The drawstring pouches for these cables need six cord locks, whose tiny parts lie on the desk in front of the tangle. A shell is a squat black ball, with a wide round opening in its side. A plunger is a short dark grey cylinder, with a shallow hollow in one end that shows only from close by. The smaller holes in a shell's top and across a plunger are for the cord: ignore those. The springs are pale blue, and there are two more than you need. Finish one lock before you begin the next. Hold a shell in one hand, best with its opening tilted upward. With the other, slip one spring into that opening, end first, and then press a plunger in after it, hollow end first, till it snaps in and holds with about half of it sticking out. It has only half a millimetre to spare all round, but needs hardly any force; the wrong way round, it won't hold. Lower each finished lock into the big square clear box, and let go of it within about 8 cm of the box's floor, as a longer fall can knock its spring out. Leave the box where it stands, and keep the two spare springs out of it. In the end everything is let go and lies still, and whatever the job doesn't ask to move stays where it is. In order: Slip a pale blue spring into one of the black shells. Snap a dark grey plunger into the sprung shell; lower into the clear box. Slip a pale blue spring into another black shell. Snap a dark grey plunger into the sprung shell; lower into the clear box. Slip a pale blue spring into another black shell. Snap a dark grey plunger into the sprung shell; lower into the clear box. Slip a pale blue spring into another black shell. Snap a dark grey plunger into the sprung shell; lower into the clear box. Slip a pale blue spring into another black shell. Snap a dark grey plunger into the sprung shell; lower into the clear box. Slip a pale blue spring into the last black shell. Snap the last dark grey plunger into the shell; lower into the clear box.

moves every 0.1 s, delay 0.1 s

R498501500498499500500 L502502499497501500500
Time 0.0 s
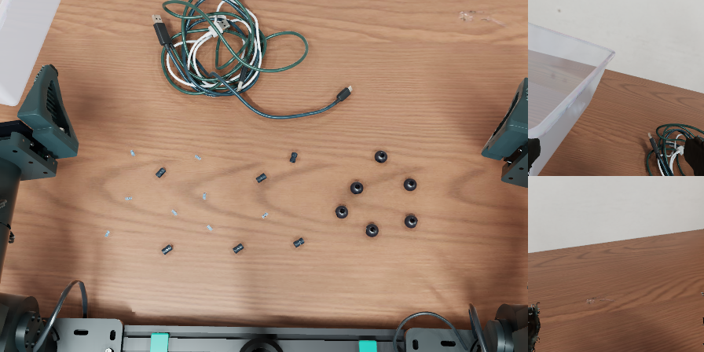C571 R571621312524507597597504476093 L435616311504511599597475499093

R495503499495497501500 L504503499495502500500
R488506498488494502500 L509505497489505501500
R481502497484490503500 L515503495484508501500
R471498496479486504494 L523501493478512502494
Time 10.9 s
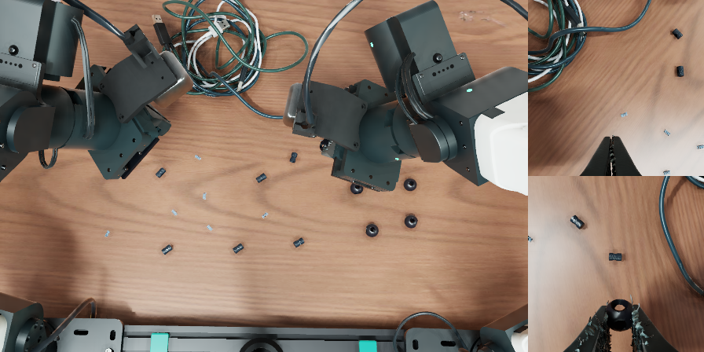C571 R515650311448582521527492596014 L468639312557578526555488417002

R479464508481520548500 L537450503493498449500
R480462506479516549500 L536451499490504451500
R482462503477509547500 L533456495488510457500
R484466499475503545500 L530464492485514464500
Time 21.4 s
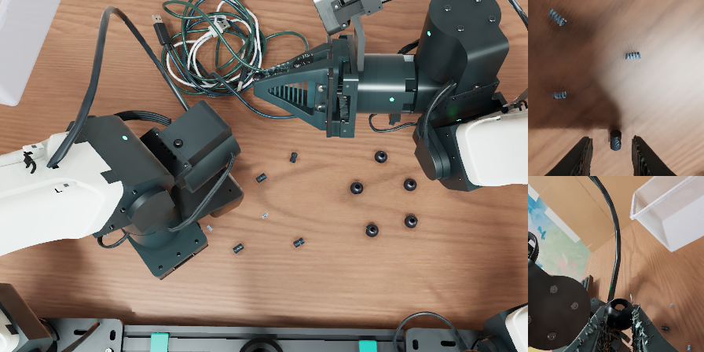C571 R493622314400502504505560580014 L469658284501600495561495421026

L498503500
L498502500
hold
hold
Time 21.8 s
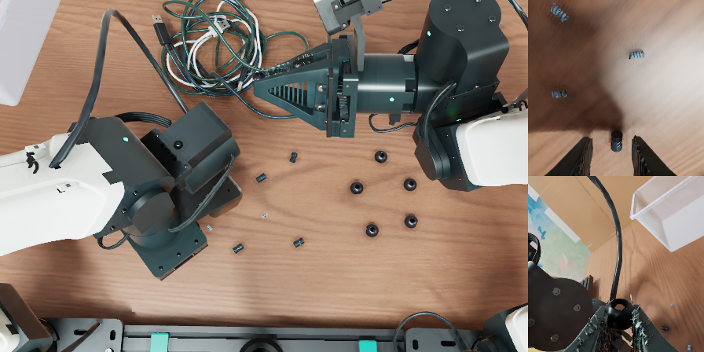C571 R493622314400502504505560580014 L468659284501600495563495422026

hold
L501503499
L503506499500502500500
L503507499
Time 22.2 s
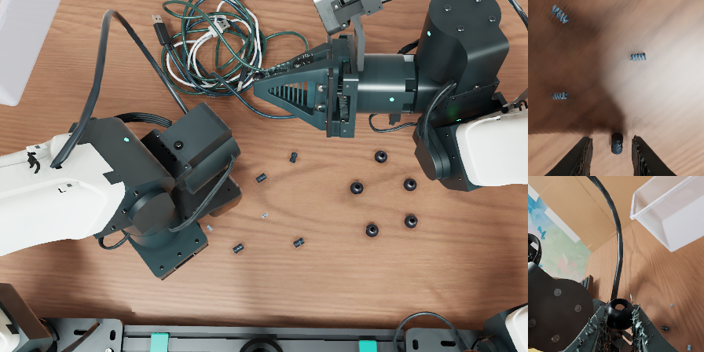C571 R493622314400502504505560580014 L469660284501600495563496423026

L502507499
L501506499
L500505498
L500505498
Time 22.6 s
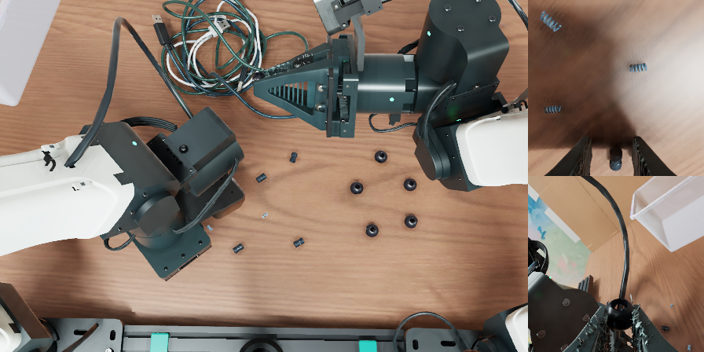C571 R493622314400502504505560580014 L469662284501600495563496422026

L501503499
hold
hold
L501502499
hold
hold
hold
hold
L501502499
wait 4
L501501499499501500494
L501501498499501500494
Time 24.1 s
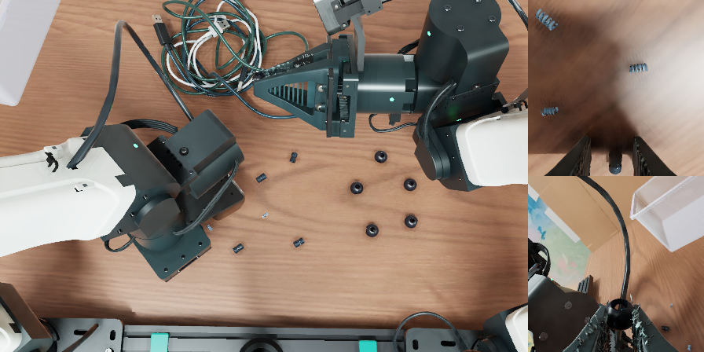C571 R493622314400502504505560580014 L469663284501600495563496422025

L500501498499501500489
L500501498499501500489
L499501498499501500491
L498501497499500500494
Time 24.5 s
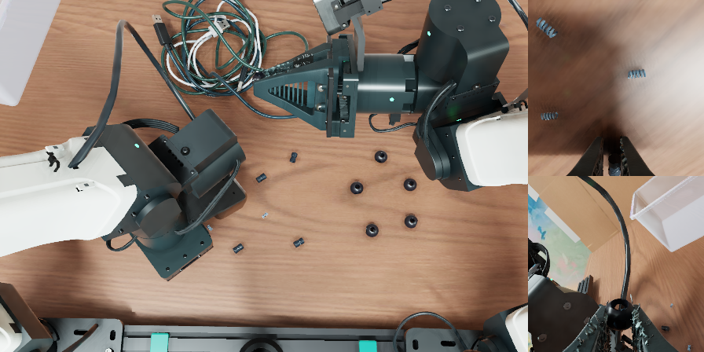C571 R493622314400502504505560580014 L470663284501600496562496422009

L498501497499500500495
L498501497499500500495
L500496499
L501491500498499499500
L507478508497495492504
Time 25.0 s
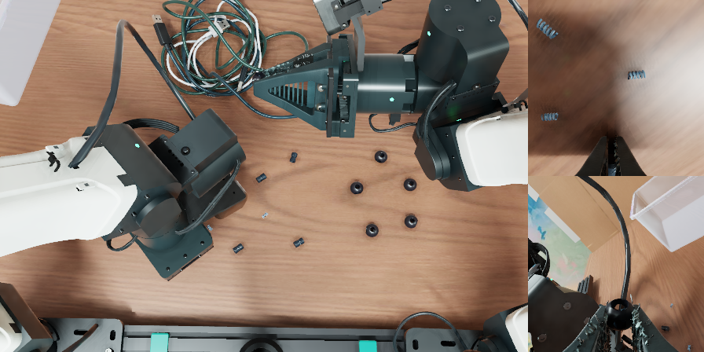C571 R493622314400502504505560580014 L470663284501600495562496422005

L514465516496492484500
L527450532498487470500
L534441540498485461500
L534437540497485455500
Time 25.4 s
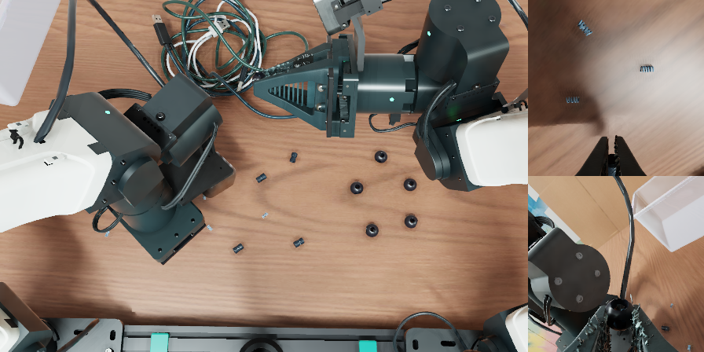C571 R493622314400502504505560580014 L470656288514598490571483431005

L534435539497487451500
L533432539499489448500
L533427539501491446500
L532424541505494446500
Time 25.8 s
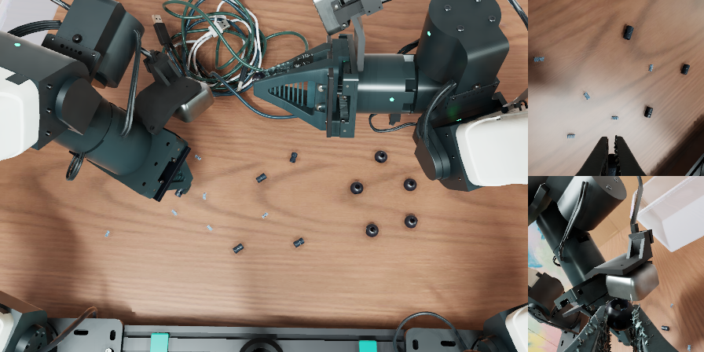C571 R493622314400502504505560580014 L474642300555583490569448450005

L530423540507497447500
L526428535507500452500
L523431529506502457500
L521438523505504463500
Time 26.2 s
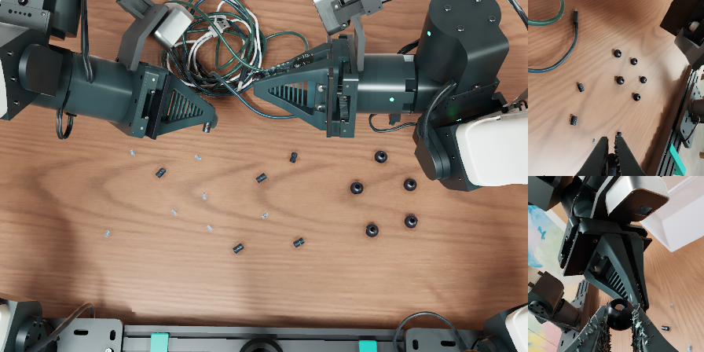C571 R493622314400502504505560580014 L480628313587549500542425448005

L519445517502505469500
L516459508498505477500
L514472500493505483500
L514483496491505488500
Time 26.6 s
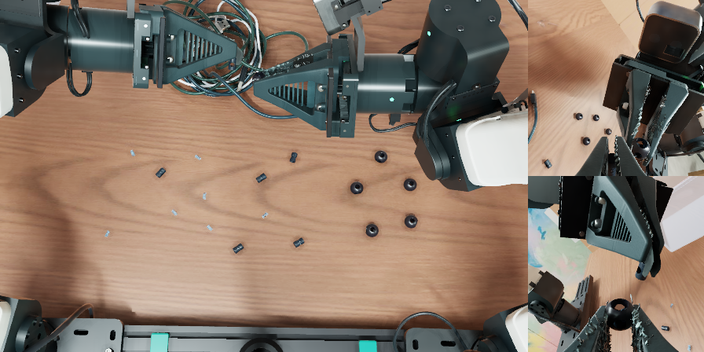C571 R493622314400502504505560580014 L486615322598521503518424437006

L515488494491505491500
L513492494492504494500
L511493495493503495500
L508493496495503497500
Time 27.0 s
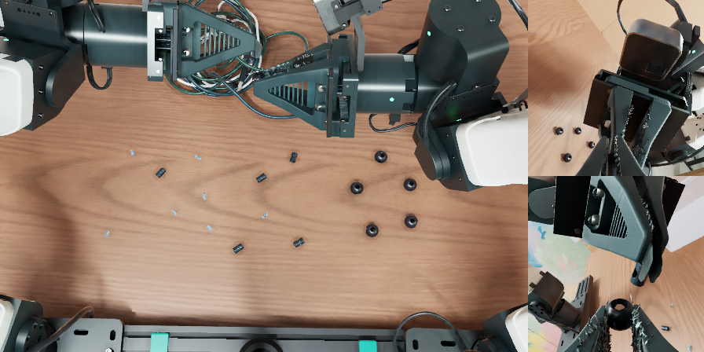C571 R493622314400502504505560580014 L490613322599513499510421439006

L506494496496502498500
L503493497498502498500
L501493498
L500494498
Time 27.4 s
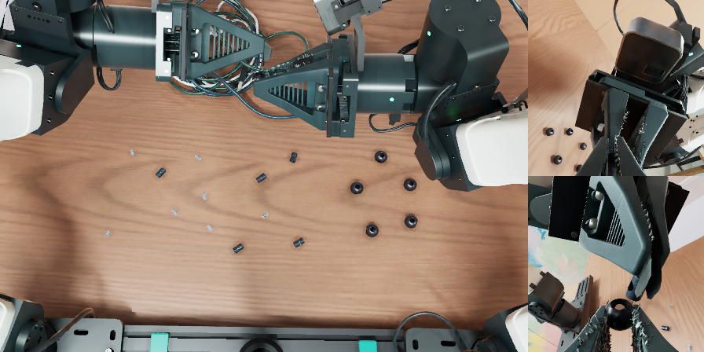C571 R493622314400502504505560580014 L492613321599511498508418443006

L500493498
L500493498
L500493498
L500493499
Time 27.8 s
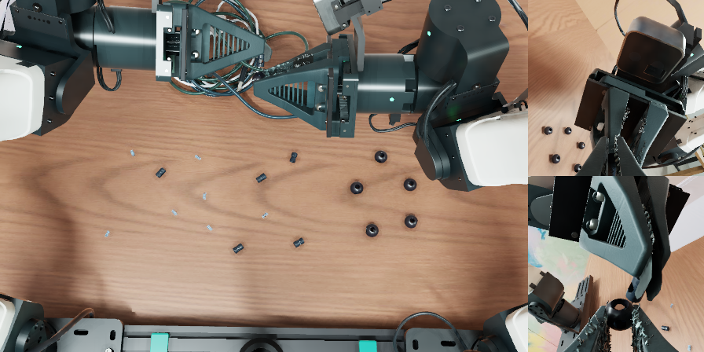C571 R493622314400502504505560580014 L492613321599511497508417444006

L500494499
L500494500
L500494501
L500495501
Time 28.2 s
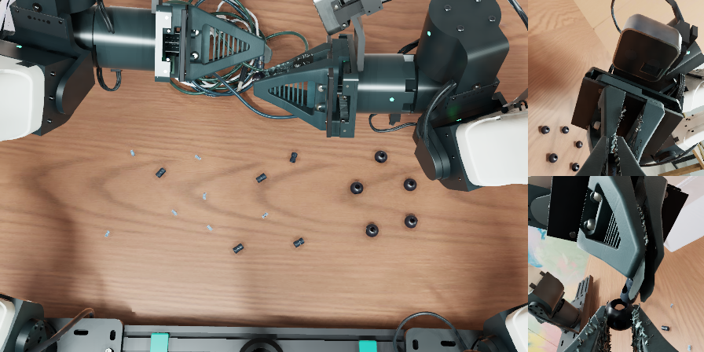C571 R493622314400502504505560580014 L492613321599510496506417444006

L500495501
L500495501
L500495501
L500497501
L501498502
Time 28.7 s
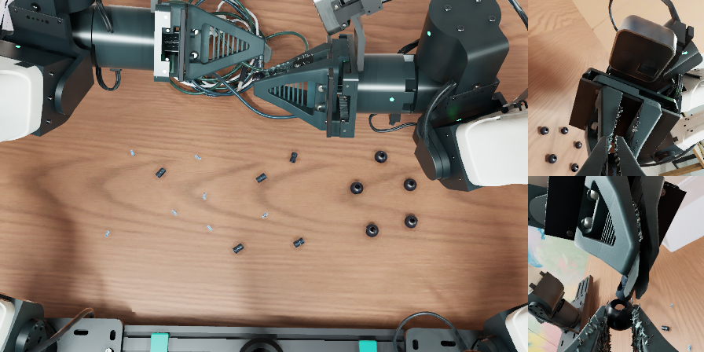C571 R493622314400502504505560580014 L492613321599510496506418443006

L501498502
L500498502
L500499501
hold
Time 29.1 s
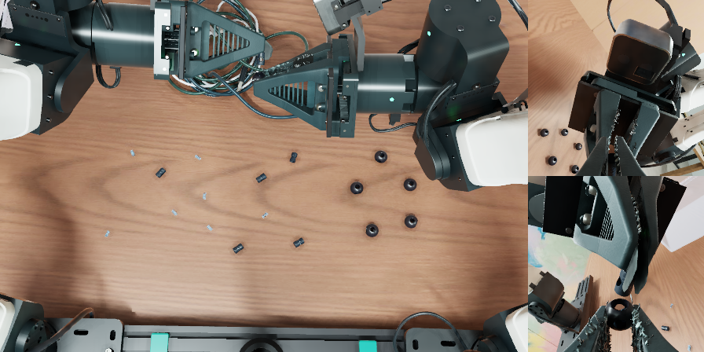C571 R493622314400502504505560580014 L492612321599510496506418443006

hold
L499503500487498500500
L499505500475496500500
L499506499472496500500
L499507498475496500500
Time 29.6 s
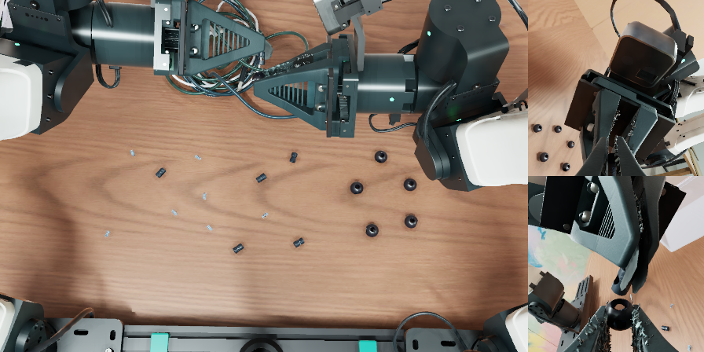C571 R493622314400502504505560580014 L492612321600509497507412453006

L500508497483497500500
L500509496489498500500
L499512496492498501500
L498514494493499501500
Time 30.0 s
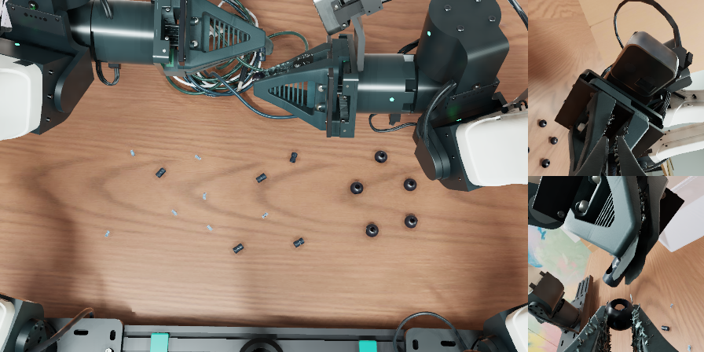C571 R493622314400502504505560580014 L492611322600508498507407464006

L499515494494499502500
L499515493495499502500
L499515493496499501500
L499516493496499501500
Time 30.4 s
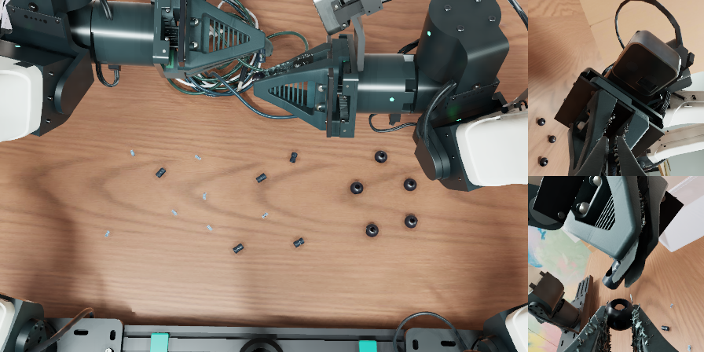C571 R493622314400502504505560580014 L492611321600508498507406466006

L499515494495499502500
L499514495495499502500
L499513495495499502500
L500512495496499502500
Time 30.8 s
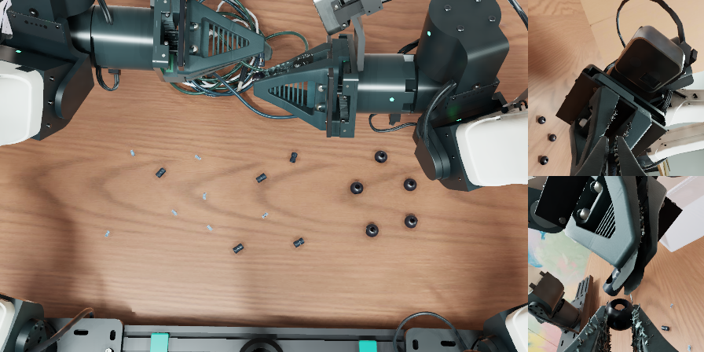C571 R493622314400502504505560580014 L492612321600508498507406466006

L499512495496499502500
L500511496497499501500
L500507499
L500504500
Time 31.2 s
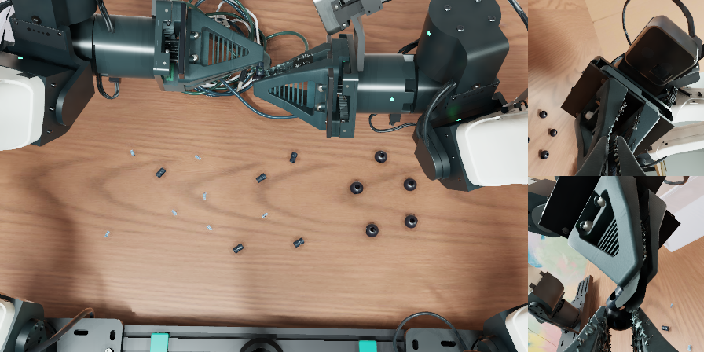C571 R493622314400502504505560580014 L492614320600509498508405469006

L500504500
L500503500
L500503500
L500503500
L500503500
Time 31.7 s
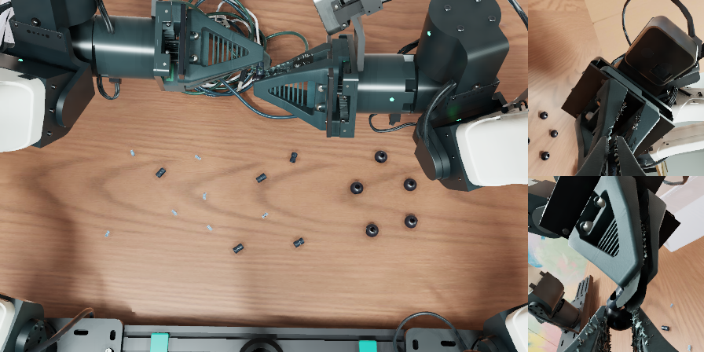C571 R493622314400502504505560580014 L492614320600509498508405469006

L500503500
L500503500
L500503500
L500502500
hold
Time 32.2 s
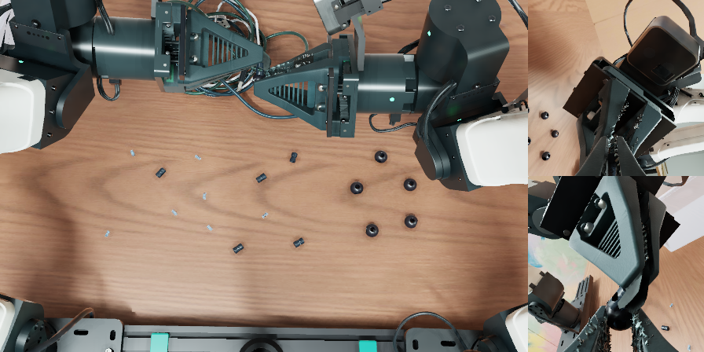C571 R493622314400502504505560579014 L492615320600509499508405469006

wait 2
L500501500
L500502500
L500502500502501500500
L500502501503501500500
L500501500509502501500
L501501500515503501500
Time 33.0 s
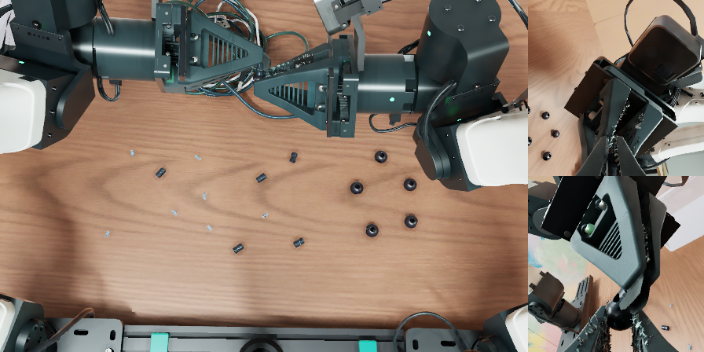C571 R493622314400502504505561579014 L492615320600509499508406468006

L501499499520503501500
L501499499523503501500
L501499498524503501500
L501499497525503501500
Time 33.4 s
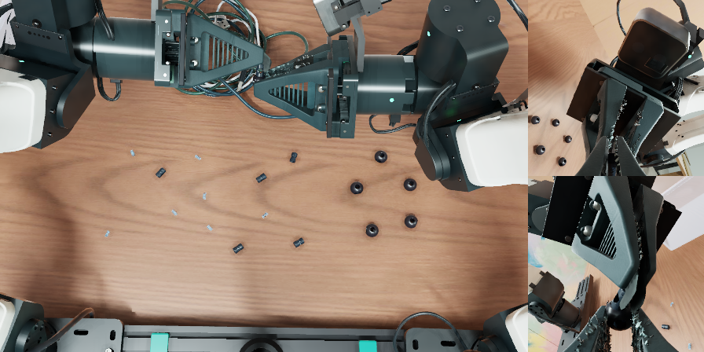C571 R493622314400503504505561579014 L492615319600509497507412452006

L501498497525503501500
L501499496524502501500
L500499496522502501500
L500500495521502502500
